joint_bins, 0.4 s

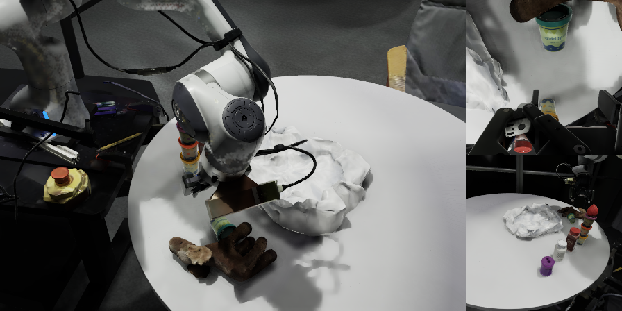R joints -22 28 -6 -109 14 112 -163, 469 -198 123, -29 36 -89, -80 -60 2, 73. Camera 701 -905 906, -18 71 -68, 97 25 0

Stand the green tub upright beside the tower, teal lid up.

110 147 148 155 117 113 130 211
